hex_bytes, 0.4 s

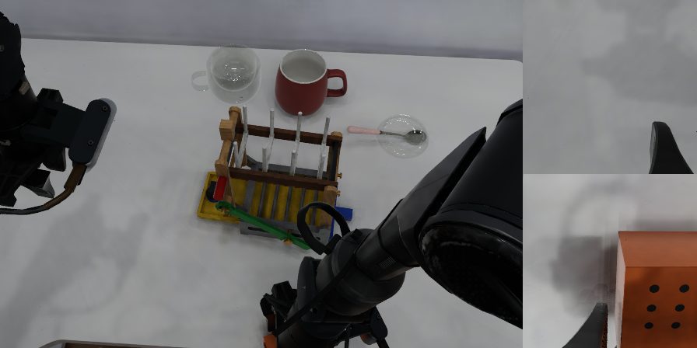R 37 662 140, -15 99 -6, 33 -1 -94, 82. L -255 505 315, -5 100 0, -14 0 -99, 29. Camera 694, 0 84 54, 100 0 0

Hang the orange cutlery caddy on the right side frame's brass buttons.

8038008888008008002EA800800800800800800B36
